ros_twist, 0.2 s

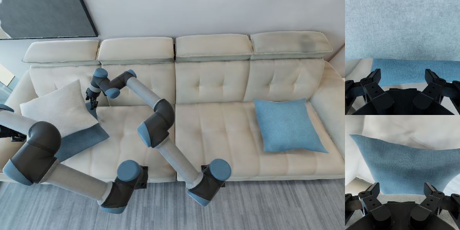R 455 595 647, -23 57 -79, -85 -51 -13, 85. L 264 941 632, 44 -44 -78, -84 -51 -18, 85. Camera -186 -12 1516, 53 2 -85, -1 -100 -3

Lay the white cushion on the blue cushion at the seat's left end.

right_twist: {linear: {x: 0.013, y: 0.005, z: -0.046}, angular: {x: 0.02, y: 0.02, z: 0.07}}
right_gripper: {position: 0.085}
left_twist: {linear: {x: -0.003, y: -0.004, z: -0.044}, angular: {x: 0.00, y: 0.01, z: 0.05}}
left_gripper: {position: 0.085}
